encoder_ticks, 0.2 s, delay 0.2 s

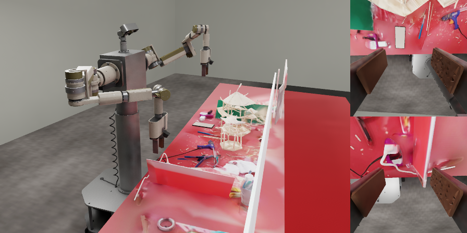R joints -1 26 -107 90 90 44, 387 -398 190, -2 0 -100, 0 -100 0, 63. L joints -30 38 -104 -114 107 -57, 417 375 413, 0 -1 -100, 2 -100 1, 62. Camera 938 -1679 866, -32 88 -34, 94 34 0
2040,2347,825,3071,3075,2547,63,1707,2476,868,746,3271,1403,62

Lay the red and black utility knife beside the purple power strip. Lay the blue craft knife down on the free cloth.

2038,2542,947,3067,3070,2544,46,1854,2482,813,854,3171,1408,36
